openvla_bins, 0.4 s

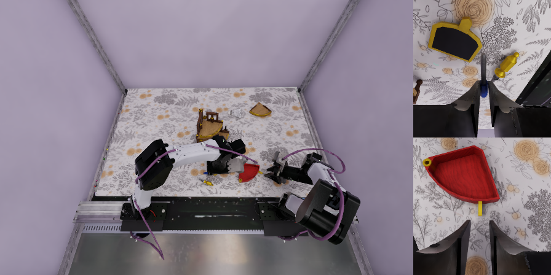R 287 163 837, -75 -8 66, 47 -76 44, 25. L 18 165 837, 0 52 85, 5 85 -52, 10. Camera 858, -2 -51 -86

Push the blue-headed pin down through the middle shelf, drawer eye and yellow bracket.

128 128 128 128 128 128 79 92 114 143 131 158 173 0
